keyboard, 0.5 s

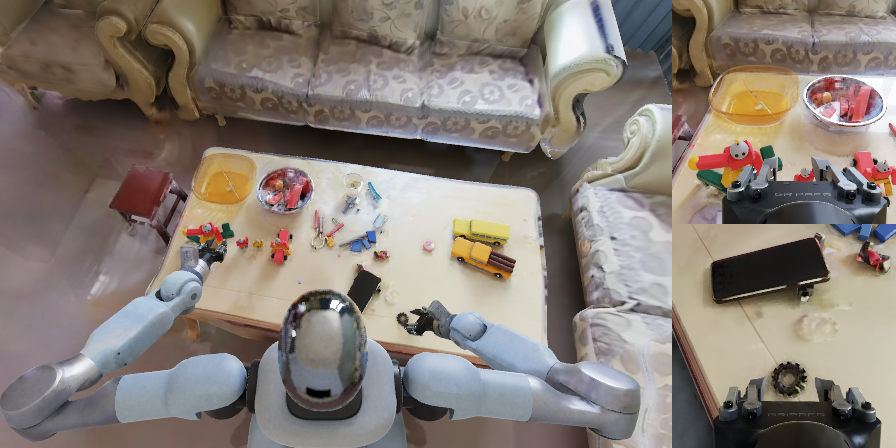R 253 1342 390, -40 85 35, 65 -1 76, 54. L -359 1155 586, 7 61 79, 100 0 -9, 38. Camera 1373, 1 87 49, 100 -1 0

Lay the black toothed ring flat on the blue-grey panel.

R> a5 f16 w5 x12
